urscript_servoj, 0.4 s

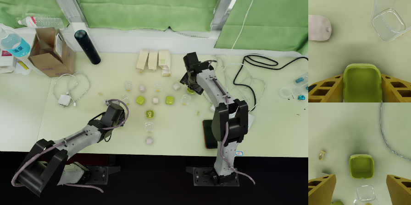R joints 15 127 103 -58 10 49, 450 -216 64, 18 -12 -98, -57 -82 0, 69. L joints -30 91 35 -6 -15 -26, 299 186 18, 52 0 -86, 0 -100 -1, 43. Camera 70 -26 903, 32 1 -95, 1 -100 -1
servoj([0.2588, 2.2114, 1.7910, -1.0141, 0.1706, 0.8598]) # right
rq_move(69) # right
servoj([-0.5265, 1.5885, 0.6099, -0.1118, -0.2579, -0.4593]) # left
rq_move(139) # left

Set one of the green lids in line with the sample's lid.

servoj([0.2552, 2.2473, 1.7409, -0.9575, 0.1658, 0.8478]) # right
rq_move(72) # right
servoj([-0.5270, 1.5850, 0.6131, -0.1123, -0.2590, -0.4606]) # left
rq_move(176) # left
